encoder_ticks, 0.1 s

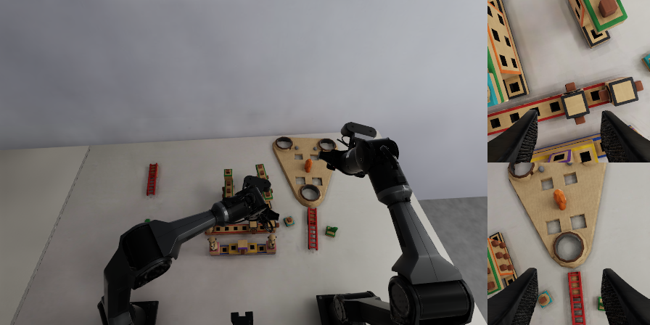R joints 3 77 -78 -5 66 22, 339 -313 300, 53 -3 -85, -28 -95 -14, 50. L joints -59 117 -94 16 62 -48, 280 -55 139, 34 -4 -94, -30 -95 -7, 50. Camera -96 -35 887, 62 0 -79, -3 -100 -3
2079,2928,1160,1990,2796,2301,50,1374,3380,974,2229,2751,1503,50

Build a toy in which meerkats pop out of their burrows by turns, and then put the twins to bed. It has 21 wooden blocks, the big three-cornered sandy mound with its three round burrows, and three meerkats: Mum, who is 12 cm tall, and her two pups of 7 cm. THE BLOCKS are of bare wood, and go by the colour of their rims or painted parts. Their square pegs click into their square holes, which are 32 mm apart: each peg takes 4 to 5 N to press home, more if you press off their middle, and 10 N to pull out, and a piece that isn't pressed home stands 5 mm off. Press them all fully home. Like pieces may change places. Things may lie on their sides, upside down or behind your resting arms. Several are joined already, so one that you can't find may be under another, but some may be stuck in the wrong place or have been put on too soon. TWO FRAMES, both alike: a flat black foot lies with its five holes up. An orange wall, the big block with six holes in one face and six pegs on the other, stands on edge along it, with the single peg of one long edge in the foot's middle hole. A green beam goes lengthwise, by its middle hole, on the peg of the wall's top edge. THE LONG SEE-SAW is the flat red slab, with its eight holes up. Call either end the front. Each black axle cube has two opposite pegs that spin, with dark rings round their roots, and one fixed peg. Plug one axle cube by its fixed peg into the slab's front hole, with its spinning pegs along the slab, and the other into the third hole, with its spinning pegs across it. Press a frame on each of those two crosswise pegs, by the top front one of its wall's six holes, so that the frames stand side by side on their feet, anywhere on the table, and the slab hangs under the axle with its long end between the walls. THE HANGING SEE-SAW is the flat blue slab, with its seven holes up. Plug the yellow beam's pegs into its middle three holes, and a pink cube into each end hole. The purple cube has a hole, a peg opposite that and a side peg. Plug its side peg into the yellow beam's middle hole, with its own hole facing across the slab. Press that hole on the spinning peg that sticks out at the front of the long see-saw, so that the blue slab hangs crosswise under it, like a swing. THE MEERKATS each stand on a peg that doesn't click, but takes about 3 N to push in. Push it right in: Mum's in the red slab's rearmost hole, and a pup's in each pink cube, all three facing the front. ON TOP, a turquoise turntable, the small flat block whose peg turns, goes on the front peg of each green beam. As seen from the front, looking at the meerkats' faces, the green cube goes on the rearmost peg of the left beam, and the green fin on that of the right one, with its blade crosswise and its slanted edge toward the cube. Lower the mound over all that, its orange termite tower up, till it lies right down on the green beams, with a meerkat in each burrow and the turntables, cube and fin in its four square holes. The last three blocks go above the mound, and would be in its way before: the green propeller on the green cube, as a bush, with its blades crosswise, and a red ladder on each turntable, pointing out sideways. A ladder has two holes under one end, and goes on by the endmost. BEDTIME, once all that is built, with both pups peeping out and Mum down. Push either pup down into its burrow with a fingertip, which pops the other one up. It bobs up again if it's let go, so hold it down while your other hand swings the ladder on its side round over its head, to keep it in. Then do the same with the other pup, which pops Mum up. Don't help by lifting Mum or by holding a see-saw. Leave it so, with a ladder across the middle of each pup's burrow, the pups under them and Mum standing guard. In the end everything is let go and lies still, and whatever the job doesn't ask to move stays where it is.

2079,2928,1160,1990,2796,2301,50,1374,3395,962,2198,2757,1421,49
